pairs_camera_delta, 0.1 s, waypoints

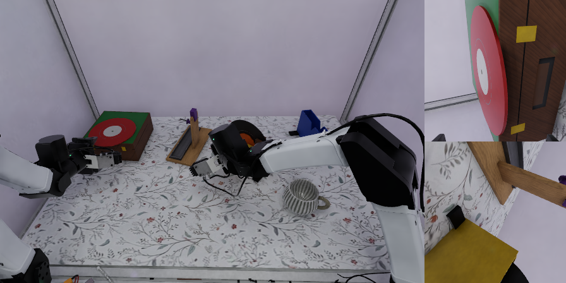R 31 26 784, -18 -16 97, -46 -86 -23, 14. L -395 24 810, 10 -35 93, -2 93 36, 71. Camera 654, -2 -76 -65

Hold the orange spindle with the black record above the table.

R: position x=+10 y=-6 z=-25 rotation rx=+0.0 ry=-0.7 rz=+0.2 grip=-14 | L: position x=+0 y=-1 z=+0 rotation rx=+0.0 ry=+0.3 rz=+0.1 grip=-1
